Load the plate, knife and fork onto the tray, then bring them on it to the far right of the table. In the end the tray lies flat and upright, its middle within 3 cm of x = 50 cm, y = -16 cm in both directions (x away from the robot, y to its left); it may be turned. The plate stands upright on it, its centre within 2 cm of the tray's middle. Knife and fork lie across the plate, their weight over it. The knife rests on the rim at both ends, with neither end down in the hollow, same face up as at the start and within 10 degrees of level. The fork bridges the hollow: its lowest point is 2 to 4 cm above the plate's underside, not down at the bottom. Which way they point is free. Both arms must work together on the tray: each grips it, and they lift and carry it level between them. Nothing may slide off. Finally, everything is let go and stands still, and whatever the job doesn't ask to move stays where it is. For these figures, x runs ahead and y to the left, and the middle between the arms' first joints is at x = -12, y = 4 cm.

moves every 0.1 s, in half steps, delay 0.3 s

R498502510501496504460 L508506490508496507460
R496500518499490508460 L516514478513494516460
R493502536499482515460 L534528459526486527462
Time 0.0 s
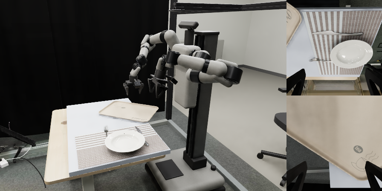C520 R483627604500600501406500466089e514538673 L516596518475596492534501406089e605559486

R494502545498476516469 L547536447536482536483
R494504564499470521485e566442524 L555542437542478541500e605632615
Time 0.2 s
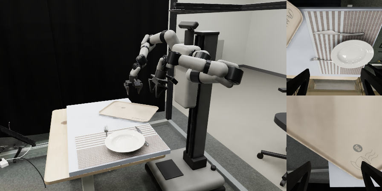C520 R482627606498600501406499465066e515537674 L517596517472596496535506406066e608562487

R490504573499466527500e575438521 L558542434546476542500e569640627
R479498580499466532500 L539534435546476549500e524638626
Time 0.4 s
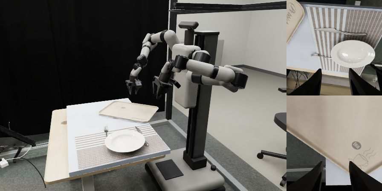C520 R482628609494600500409494458034e519535676 L520599512461592504537519409038e617570493

R468494582498468533500 L525528430544472550500
R482502583500466530500 L501546426543468539500
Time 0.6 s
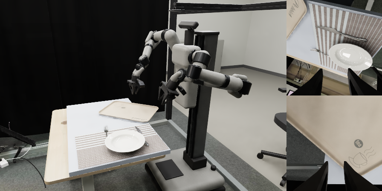C520 R484629614488599498415488448023e526530679 L526604507450585515539538416037e626582504

R490508586500466528500 L480554420545464534500
R491506578499468525500 L447566423543466522500
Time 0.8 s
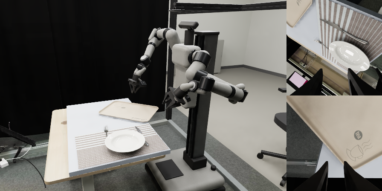C520 R481629622476597494424478438023e533525681 L530608500435573523538557427037e628595516

R494506570500470523500 L424566428541466517500
R498506557499474519500 L416566439536468513500e439528499
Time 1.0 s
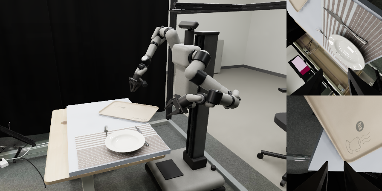C520 R479629630467594490435470430023e539522682 L530614493424560526538573442037e623605524

R501508549499478515500 L422564446533468514500e449520499
R499506538500482513500 L448564468526476510500
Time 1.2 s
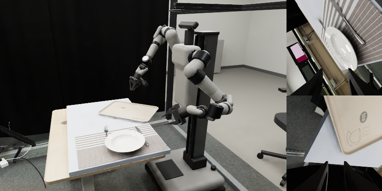C520 R477629637459590486447464423023e543520682 L525622486418551526539583459037e615611526

R502508530501486509500 L464558481523478506500
R506506517501490504500 L479538492515486505500
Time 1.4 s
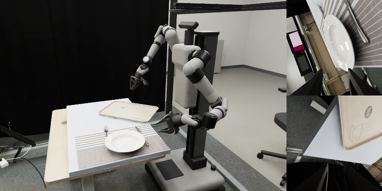C520 R477630643454587482456460419023e545519682 L516629480413544523538589475037e609614526

R507506511499494502500 L487526495509490503500
R505504504 L494510493502494501500e505498498
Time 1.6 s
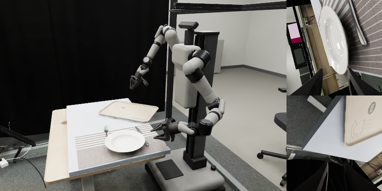C520 R476630646451585479463458417023e545519682 L512636478410540520538592486037e605616527

R506504502 L495502496e508496495
R507504498
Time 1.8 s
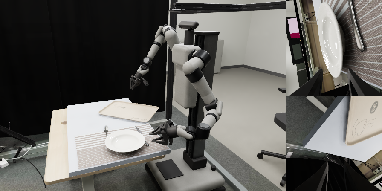C520 R476630648450584478466457416023e545519682 L510640478409538518537593493037e603617529

R504502499 L503502497
R504504499 L503502497
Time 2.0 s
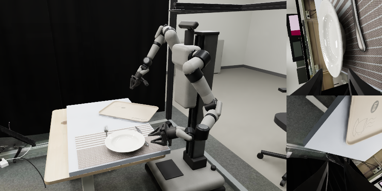C520 R476630648450583478466457416023e545519682 L509640477408536517536593495037e603617530

R504502499 L503502497
R504502499
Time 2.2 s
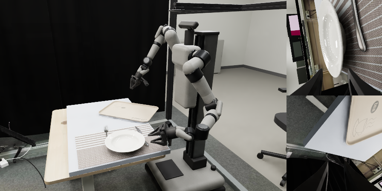C520 R476630648450583478466457416023e545519682 L509640477408536517536593495037e603617529

hold
hold
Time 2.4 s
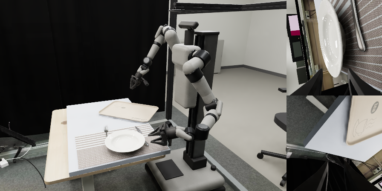C520 R476630649450584477466457416023e545519682 L509640477408537517536593494037e603617529

hold
hold
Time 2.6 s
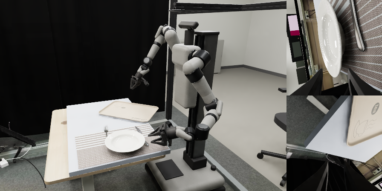C520 R476631649450584477466457416023e545519682 L509640477409537516537593494037e603617529

L482508502
L464518504
L446520508
L438518505
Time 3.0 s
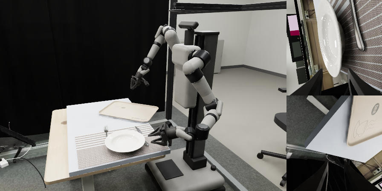C520 R477631649450584477466457416023e545519682 L509641477409538516537593494037e603617529

L452514504
L465508502
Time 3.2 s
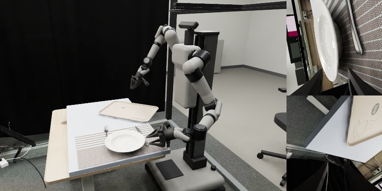C520 R477631649450584477466457416023e545519682 L506643478409539516538592493037e601617529

L484502498
L491498501
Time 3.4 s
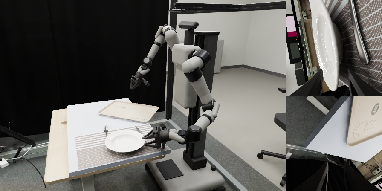C520 R477631649450584477466457416023e545519682 L500646479409538516538592493037e598618528

L494498500
L494496500
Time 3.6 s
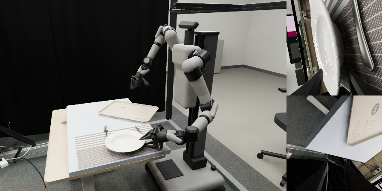C520 R477631649450584477466457416023e545519682 L498646479409538516538592493037e596618528

L496498499
L496498499
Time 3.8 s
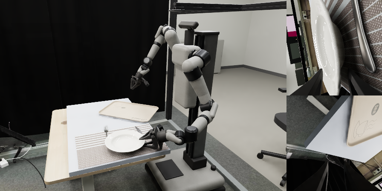C520 R477631649450584477466457416023e545519682 L498646479409538516538592493037e596618528

L496498501
hold
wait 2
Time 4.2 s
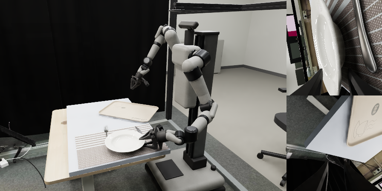C520 R477631649450584477466457416023e545519682 L497646479409538516537593493037e596618528

hold
L500500500500500500463
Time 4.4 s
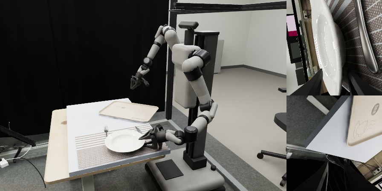C520 R477631649450584477466457416023e545519682 L497646479409538516537593493037e596618528

L500500500500500500463
L500500500500500500477
L500498500500500500495
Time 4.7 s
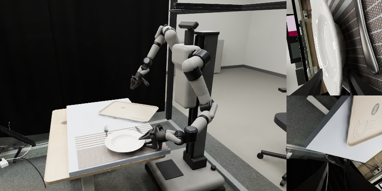C520 R477631649450584477466457416023e545519682 L497646479409538516537593494030e595618528

L500498500500500500495
L500500500500500500495
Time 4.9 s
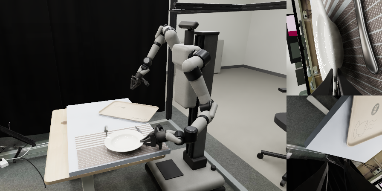C520 R477631649450584477466457416023e545519682 L497646479409538516537593494006e595618528

L500480500500506500495
L500458500500512500495
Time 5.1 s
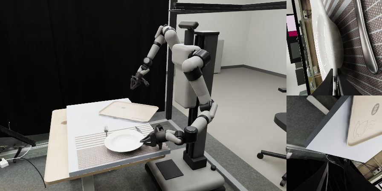C520 R477631649450584477466457416023e545519682 L497646479409538516537593494006e595618528

L496428516499522502495
L495406526499528504495
L484420569497534508495
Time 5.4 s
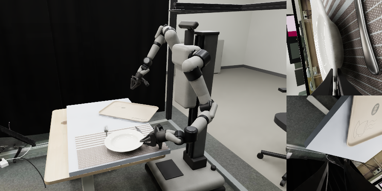C520 R477631649450584477466457416023e545519682 L497646480410539518538592494006e596618527

L477448602495536507495
L479480633501536504495e517498500
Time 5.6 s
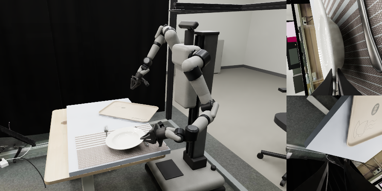C520 R477631649450584477466457416023e545519682 L498641481412540525539592492006e597616524

L485486629501534503495e519498501
L484490624501532503495
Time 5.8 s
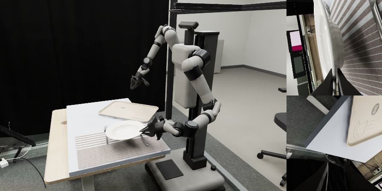C520 R477631649450584477466457416023e545519682 L496634488414539534537592486006e598615521

L483488622501530504495
L482488625501532504495
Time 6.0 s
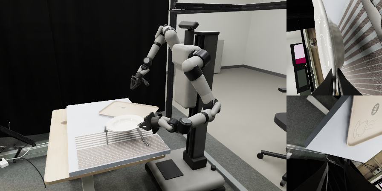C520 R477631649450584477466457416023e545519682 L494633502419539545534592482006e599615522

L481486627501532504495
L480484625501532504495e476502496
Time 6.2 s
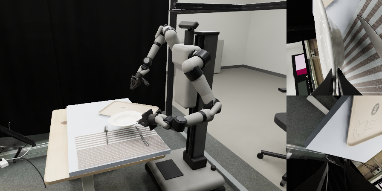C520 R477631649451584477466457416023e545519682 L492634514425539553533592478006e599615522

L477478621502532507495e469500493
L477478621502532505495
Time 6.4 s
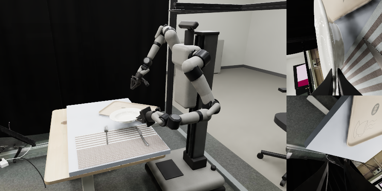C520 R477631649451584477466457416023e545519682 L491634527431540561531592475006e598616523

L476478619502530505495
L475482614502528505495
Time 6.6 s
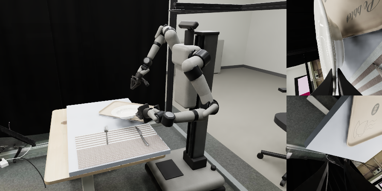C520 R477631649451584477466457416023e545519682 L490635540439540569528592471006e596616523

L475486608502528505495
L482504579502520505495
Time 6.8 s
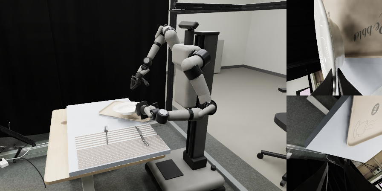C520 R477631649451584477466457416023e545519682 L488634553447539575524592469006e592617523

L485520552502514505495
L492530523505506504495e480504514
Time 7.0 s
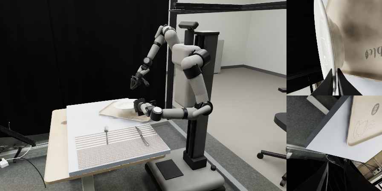C520 R477631649451584477466457416023e545519682 L486635567457540581520592466006e586617526

L496530511506502502495e490500503
L496514505505500504495
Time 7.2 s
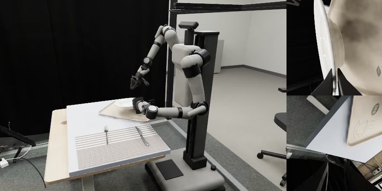C520 R477631649451584477466457416023e545519682 L485636572460540583518592464006e582618527

L494512500
L495504502505500504495
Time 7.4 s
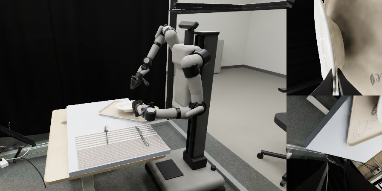C520 R477631649451584477466457416023e545519682 L485642573462540583517592464006e581618529

L501508503506500502495e501492481
L502506501e502492477
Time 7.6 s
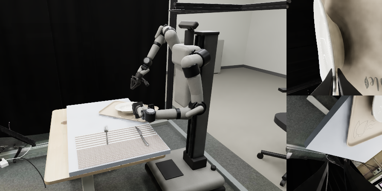C520 R477631649451584477466457416023e545519682 L484644574461540583517592464006e580619530

L503502499
hold
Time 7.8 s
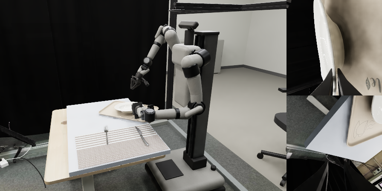C520 R477631649451584477466457416023e545519682 L484645574461539584516592465006e580618530

L499496497
L499496497
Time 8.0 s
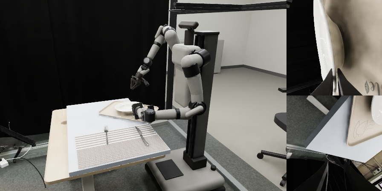C520 R477631649451584477466457416023e545519682 L484645574461537584516593466006e580618528

hold
hold
hold
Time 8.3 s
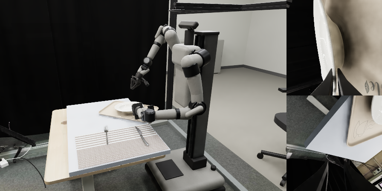C520 R477631649451584477466457416023e545519682 L484645574461538584516593466006e580618528

L500498500500500500526
L501498498500500500526
L502500501500500500521
hold
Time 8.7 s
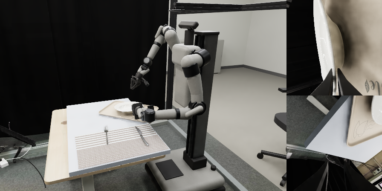C520 R477631649451584477466457416023e545519682 L484645574461538584516593466008e580618528

hold
hold
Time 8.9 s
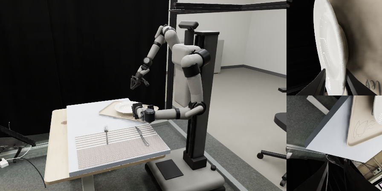C520 R477631649451584477466457416023e545519682 L484645574461537584516593466030e580618528

hold
L509496480
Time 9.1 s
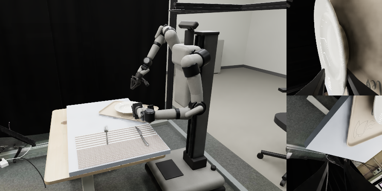C520 R477631649451584477466457416023e545519682 L484645574461537584516593466030e580618528

L517490464
L528482440500496494500
L535476432498494489500e542466426
L535466421494478470500e569446404
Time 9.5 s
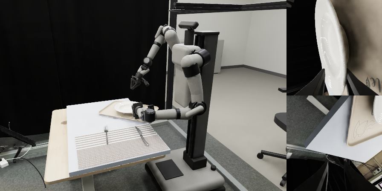C520 R477631649451584477466457416023e545519682 L484644572460537584515593467030e581617526

L536460419489466454500
L533470414491464448500
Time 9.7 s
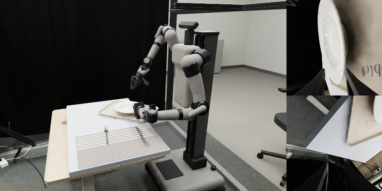C520 R477631649451584477466457416023e545519682 L487641567460536584518593468030e584615521

L535498411493464444500
L529514402492462442500
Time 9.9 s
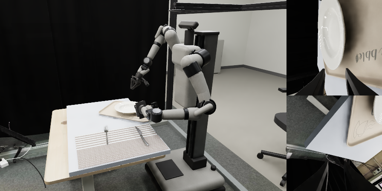C520 R477631649451584477466457416023e545519682 L490633556455544578535589470030e593608510

L525512403492462446500
L523516402492462446500
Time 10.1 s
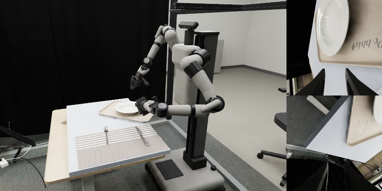C520 R477631649451584477466457416023e545519682 L492632549454551572550582473030e598603504

L523518402495462445500
L522518404496462445500
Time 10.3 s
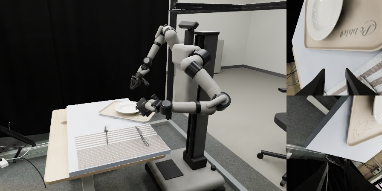C520 R477631649451584477466457416023e545519682 L493632539455562565568571480030e602596499

L521516401494462447500
L520520411495464449500
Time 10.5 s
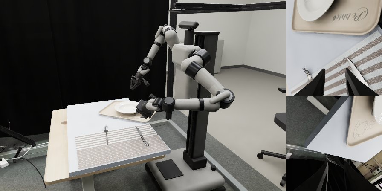C520 R477631649451584477466457416023e545519682 L495633528459571557582556489030e604591495

L514520416494466453500
L506532443494468459500
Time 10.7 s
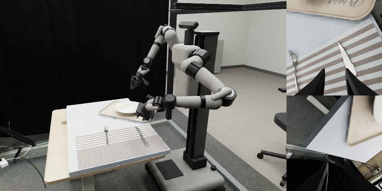C520 R477631649451584477466457416023e545519682 L497635517468581550593535503030e604587492

L505544468497472463500
L502538484497480473500
